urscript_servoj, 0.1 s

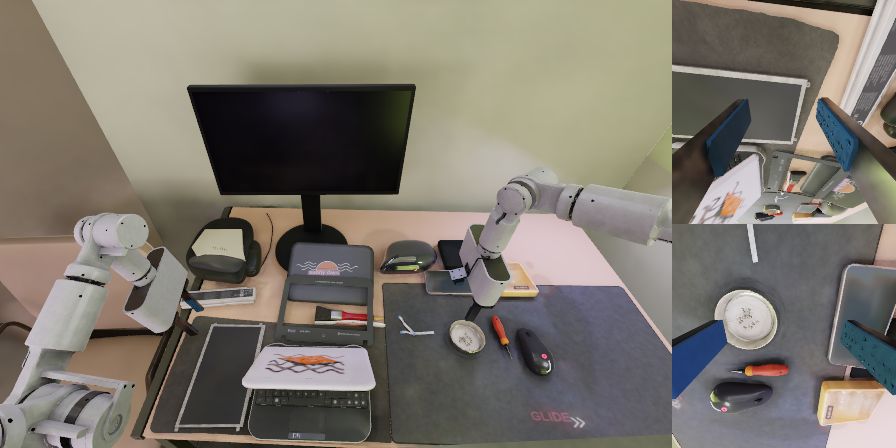R joints -10 72 -11 -51 91 72 -52, 499 -335 110, 1 0 -100, 100 -6 1, 93. L joints -120 -95 99 -83 -16 108 -109, 481 328 90, 2 -26 -97, 100 5 0, 54. Torso joints 175. Base. Camera 59 -1 788, 73 -3 -68, -4 -100 0
servoj([-0.1826, 1.2508, -0.1958, -0.8981, 1.5883, 1.2552, -0.9130]) # right
rq_move(4) # right
servoj([-2.0882, -1.6540, 1.7315, -1.4403, -0.2738, 1.8861, -1.9013]) # left
rq_move(108) # left
set_torso([0.175])
set_base([0.000, 0.000, 0.0000])

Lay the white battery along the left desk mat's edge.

rq_move(2) # right
rq_move(109) # left
set_base([0.010, -0.001, 0.0000])
